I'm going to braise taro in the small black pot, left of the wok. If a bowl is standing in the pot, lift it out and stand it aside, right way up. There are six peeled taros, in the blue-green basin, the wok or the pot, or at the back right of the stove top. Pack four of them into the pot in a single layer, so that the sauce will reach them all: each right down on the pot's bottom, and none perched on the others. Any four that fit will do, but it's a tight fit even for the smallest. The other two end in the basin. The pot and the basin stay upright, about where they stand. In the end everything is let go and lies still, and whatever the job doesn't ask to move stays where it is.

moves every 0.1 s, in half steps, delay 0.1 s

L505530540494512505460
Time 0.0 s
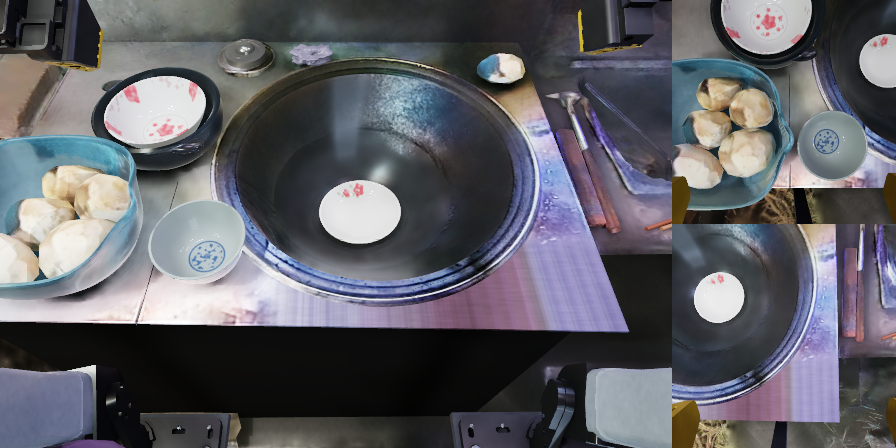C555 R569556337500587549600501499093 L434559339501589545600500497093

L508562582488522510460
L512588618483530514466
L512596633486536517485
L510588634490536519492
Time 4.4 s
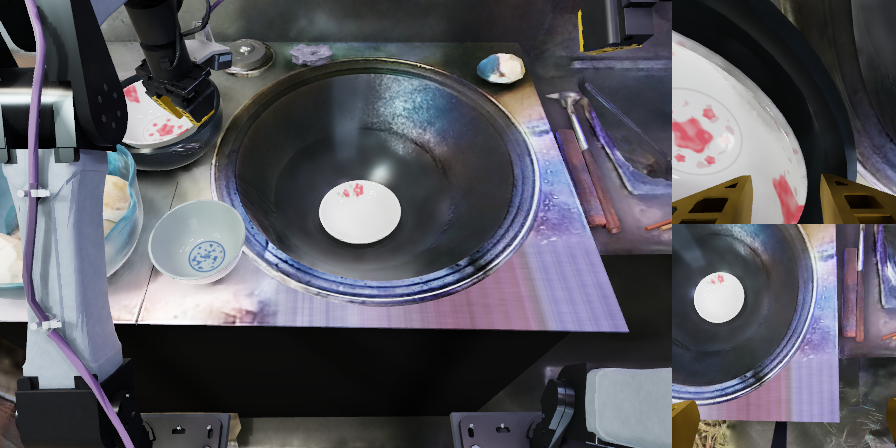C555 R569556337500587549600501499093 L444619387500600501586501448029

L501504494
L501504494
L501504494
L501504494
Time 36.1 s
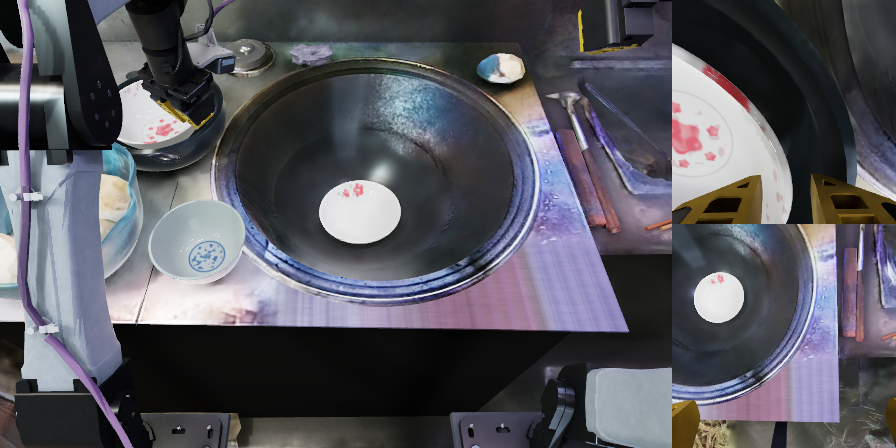C555 R569556337500587549600501499093 L445620386499600503584502446020

L494508499
L497508500
L497508500
L497508500
L497506500
L500504500
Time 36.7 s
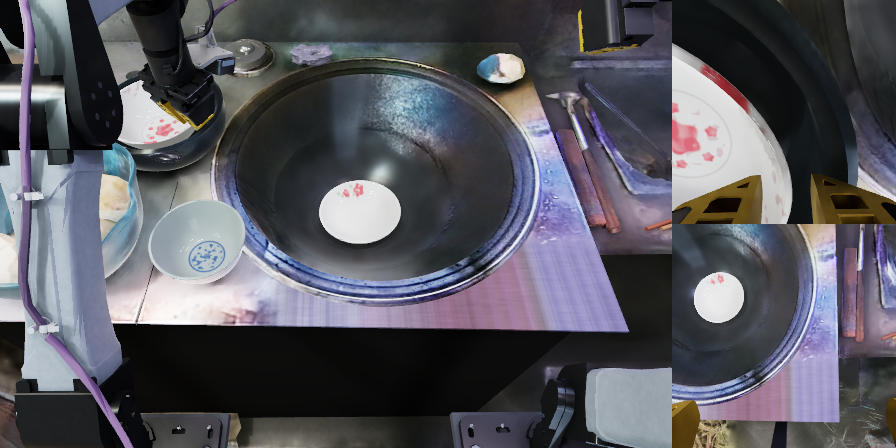C555 R569556337500587549600501499093 L445620386499600502585502447020

hold
L496508501498502501492
L491512502497502500492
L491514502496502501495
L493506504
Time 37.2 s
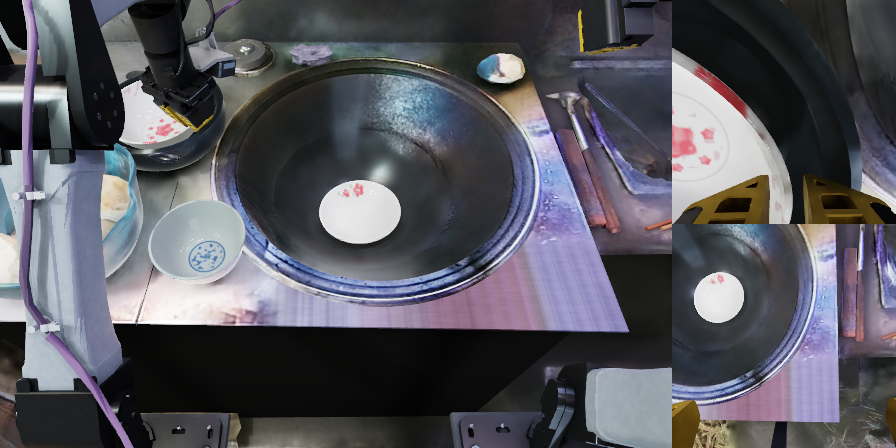C555 R569556337500587549600501499093 L445622386499600501585502447012

L493500501
L496498498499502498488
L495498497499502498488
L496498498499502498489
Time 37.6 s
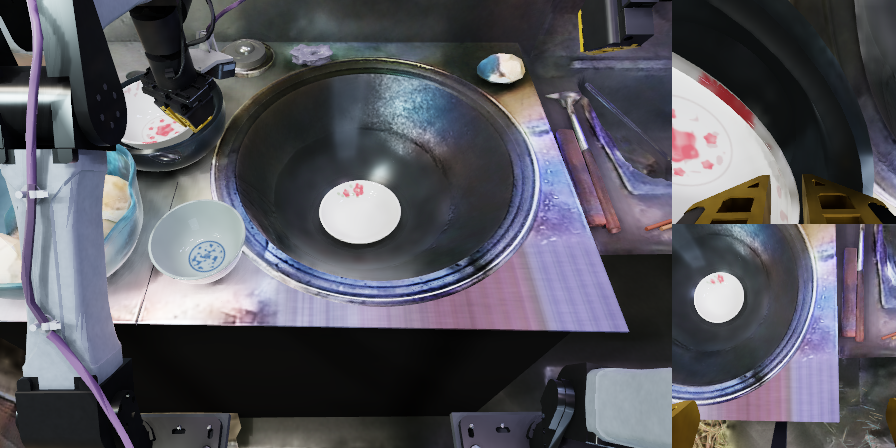C555 R569556337500587549600501499093 L445623386498600501585502447011

L497498497499502498490
L497498497499502498490
L497498497
L497498497
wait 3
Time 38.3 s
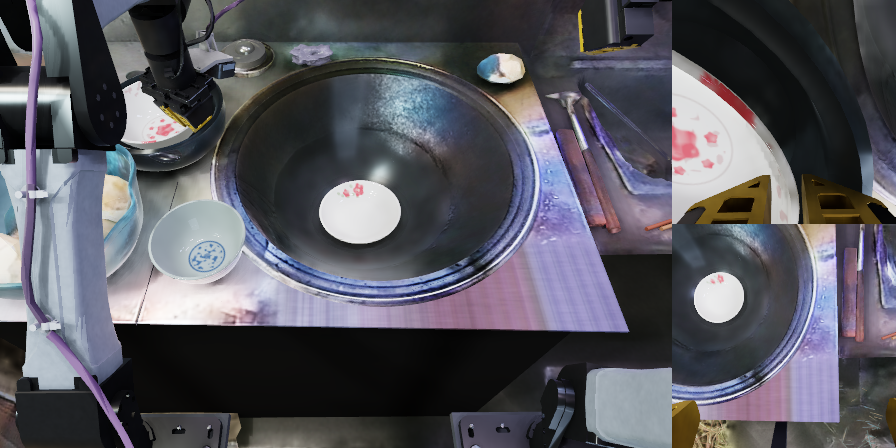C555 R569556337500587549600501499093 L444622386499600501585502447011

hold
L500492497
L502484496
L500474497506500511490
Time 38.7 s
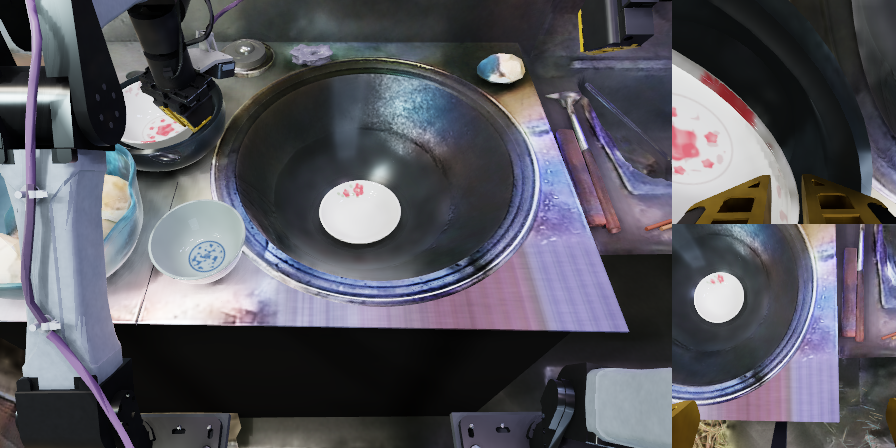C555 R569556337500587549600501499093 L444622386499600501584501446011

L502466499512500521490
L503458497521500532490
L504448499529498541490
L507436502533496546491
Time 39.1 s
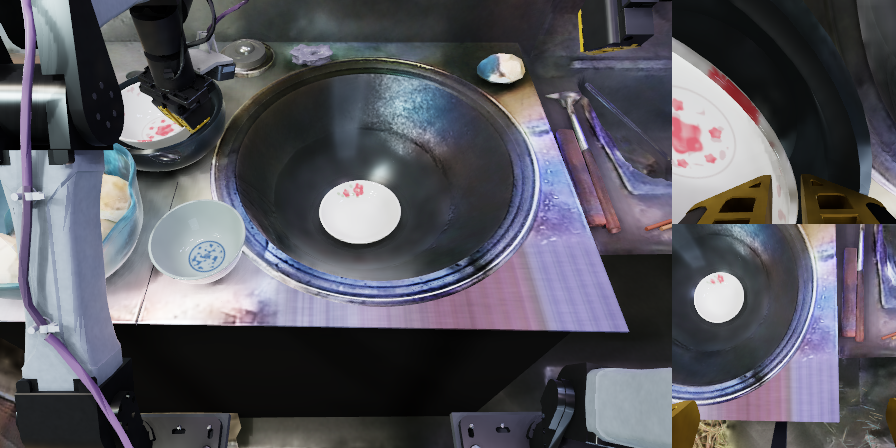C555 R569556337500587549600501499093 L444621385493600503583507445009

L508426506537494547492
L508412509537494542493
L508400509538494539495
L503378513536494530495
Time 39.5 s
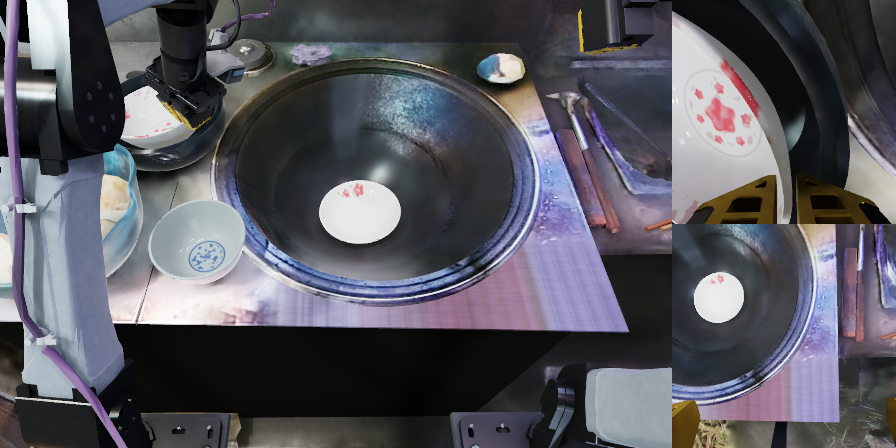C555 R569556337500587549600501499093 L445618383475596510579526444005

L494352515535492526495
L487358519534492522495
L487348521534490519496
L486350514532490517495
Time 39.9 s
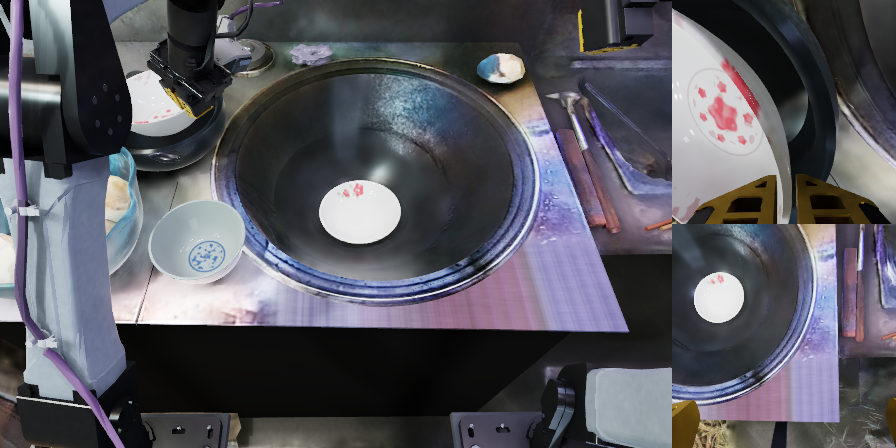C555 R569556337500587549600501499093 L447610384470594513576532444005

L489372509528492515496
L489398506526492515496
L488420502523492515496
L491422505524492514496
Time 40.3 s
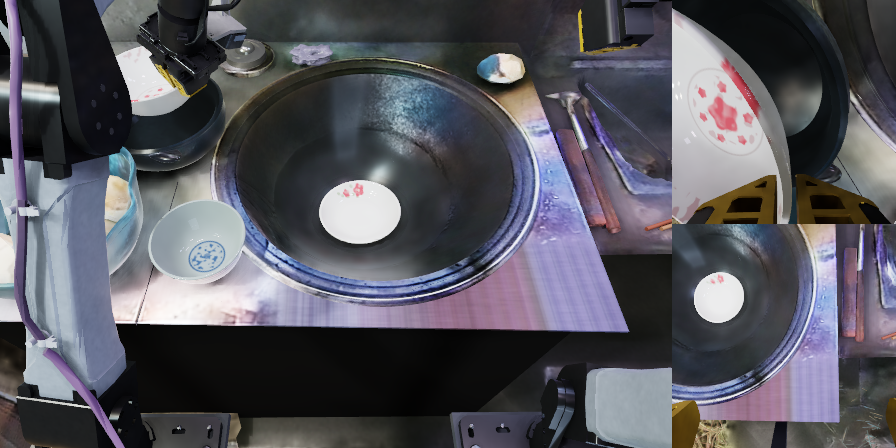C555 R569556337500587549600501499093 L446603384469594515576534445005

L492422512527492514495
L492422515530492514496
L492424515527494514495
L492432512525496511496
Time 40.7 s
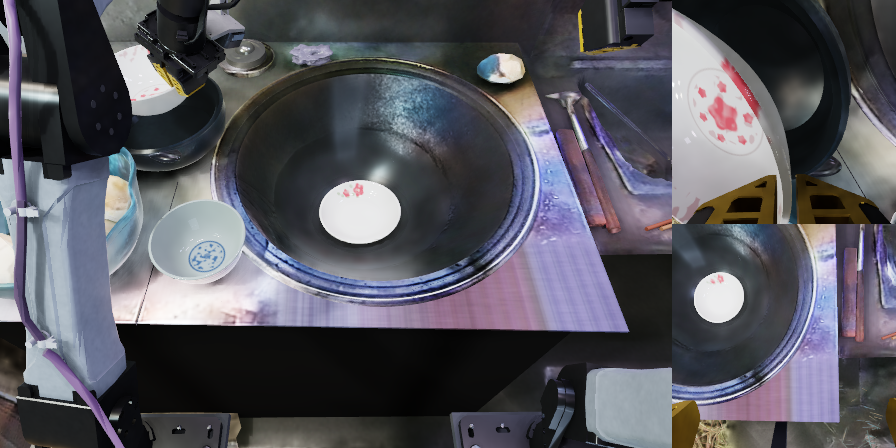C555 R569556337500587549600501499093 L446600384467593516577536447005

L492452509518496509496
L489478506509496508496
L494500508
L499512506
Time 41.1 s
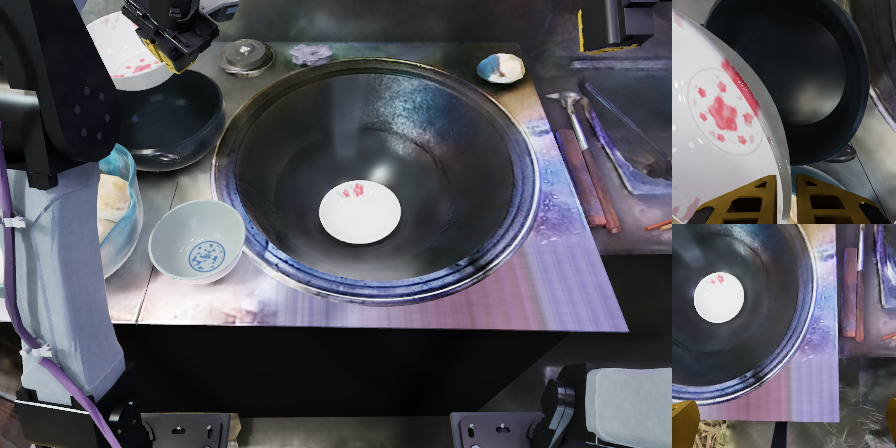C555 R569556337500587549600501499093 L445591384463590524576544452005

L502514506
L504514505
L504514505
L503514503
L501514504
L501514504
L501514504
L500512503
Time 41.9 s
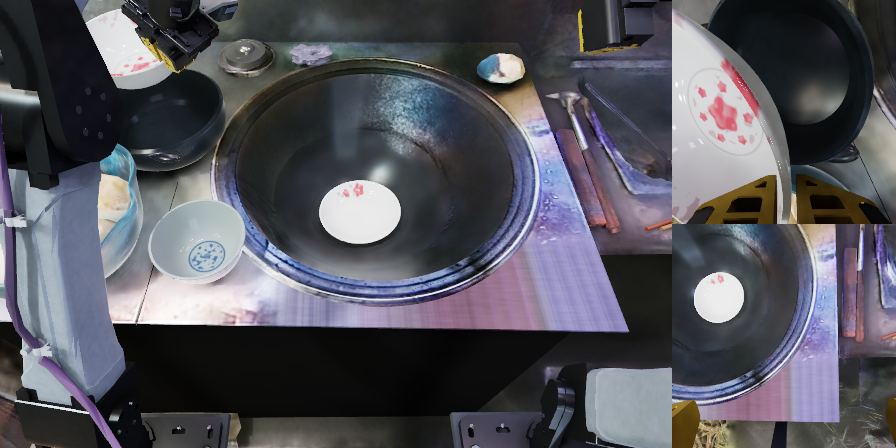C555 R569556337500587549600501499093 L445592385462589524576545452005

L500506503
hold
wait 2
L475502513499514496496
L447506523496526493496
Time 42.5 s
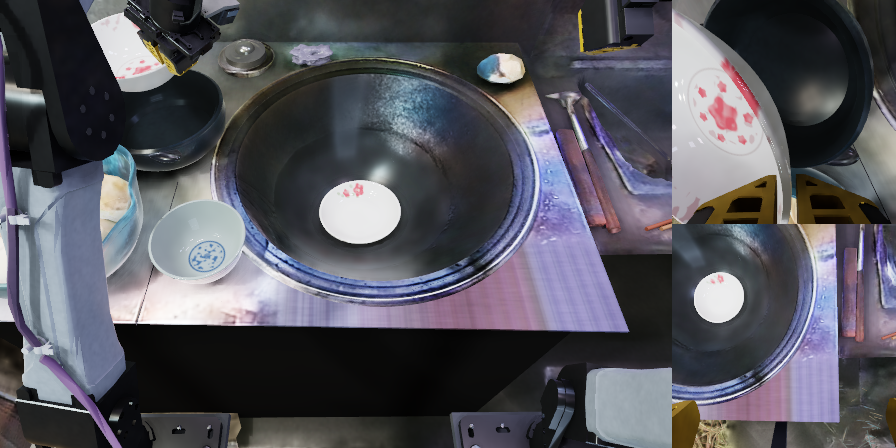C555 R569556337500587549600501499093 L445593385462589523575545452005

L436508530495530491496
L419510531496536493496
L420512532496542493496
L440514534496544493496
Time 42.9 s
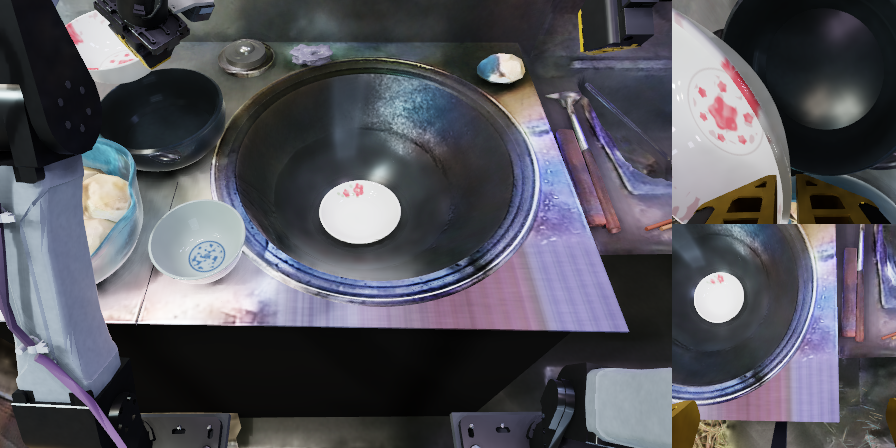C555 R569556337500587549600501499093 L434593389466590526570543443005

L444516536498546491496
L444518542501550492496
L452514542504546492496
L446502550511548494496
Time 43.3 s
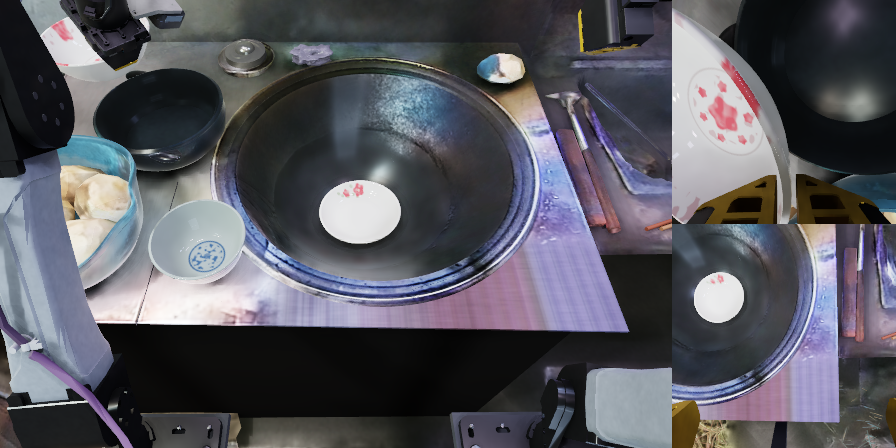C555 R569556337500587549600501499093 L422596392472592528559539429005

L441494557516550494496
L452490555518546493496
L448492556519548495496
L445492559520552496496
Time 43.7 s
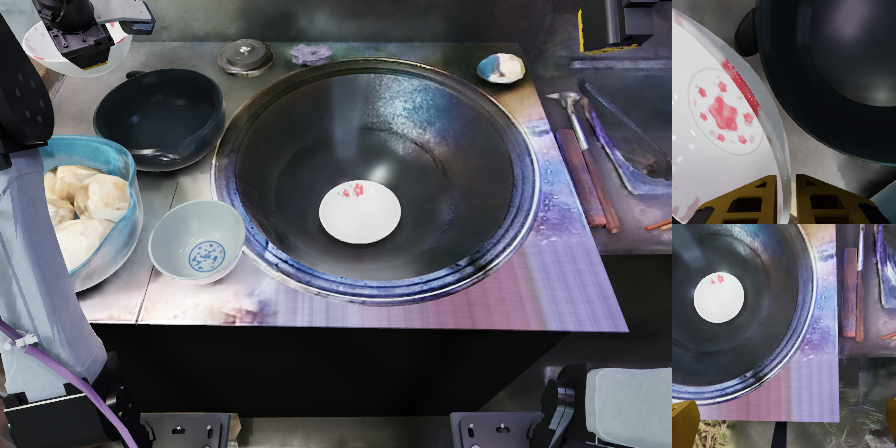C555 R569556337500587549600501499093 L411598397477592533546539420005

L458492556520546496496
L454492557523548496496
L449494558526550500496
L461490556524546498496
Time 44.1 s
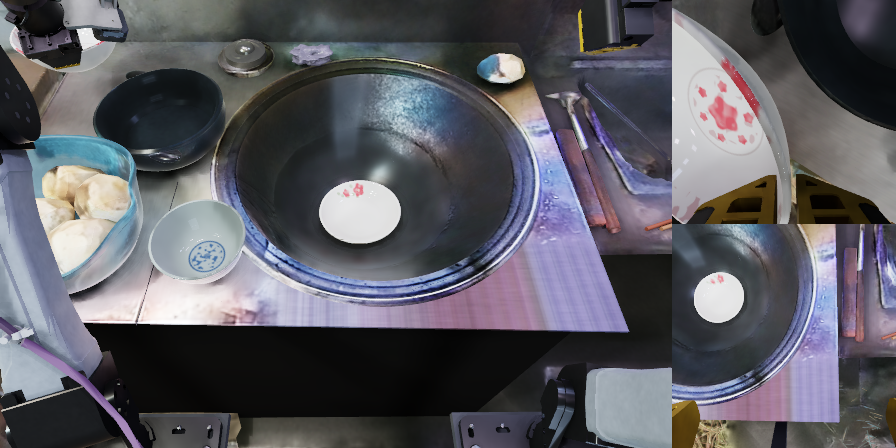C555 R569556337500587549600501499093 L400600401482591538530542414005

L464510553523542496496
L470528551520538496496
L486526546519532495496
L495538541515524493496
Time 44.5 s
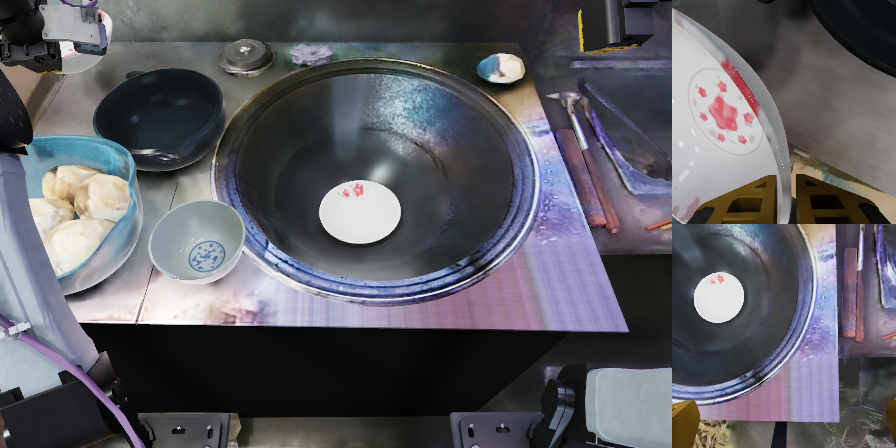C555 R569556337500587549600501499093 L392606405486590542516544412005

L502540537515518490496
L505530535515514490496
L506538529513512487496
L508544522508510485496
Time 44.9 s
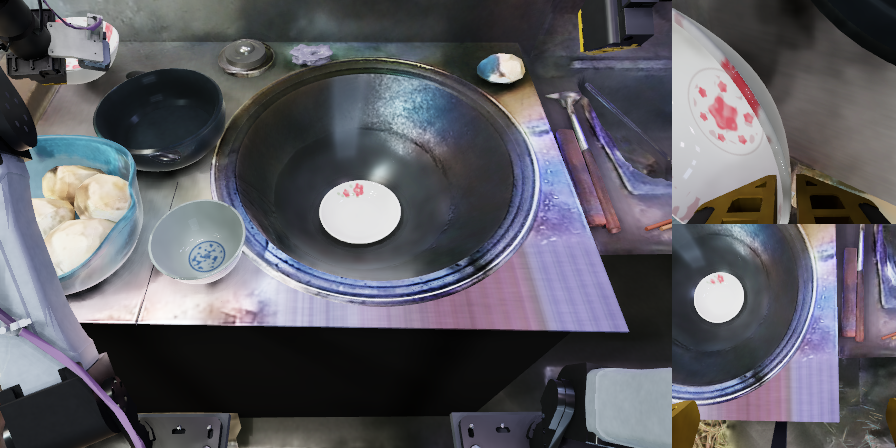C555 R569556337500587549600501499093 L390612407486589542511544411005

L510546518507510484496
L510544515506508485496
L512536514507508484496
L512528514508508485496
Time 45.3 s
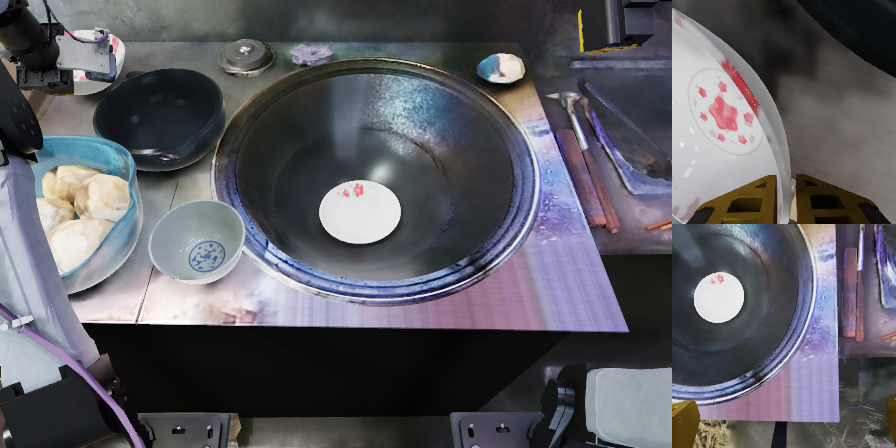C555 R569556337500587549600501499093 L390618408487591540511542410005

L510518515508508485496
L512518514508508485496
L512520514508508485496
L510518515508508485496
